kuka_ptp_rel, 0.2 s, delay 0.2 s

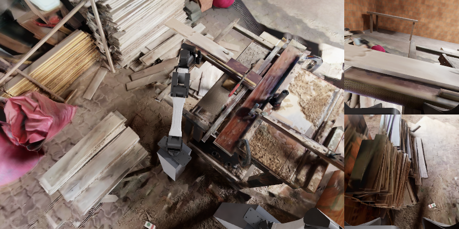R joints 0 72 72 -40 0 1, -341 -283 233, -77 1 -64, 2 100 -1, 74. L joints -146 156 111 36 27 -6, 617 606 12, 98 12 -14, 14 -97 17, 74. Camera -188 125 1054, 30 27 -91, 65 -76 -1

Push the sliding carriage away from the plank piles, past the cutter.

L: PTP_REL {A1 -0.62, A2 3.36, A3 7.01, A4 -3.69, A5 -0.57, A6 -0.04}
L: GRIP(73.6)
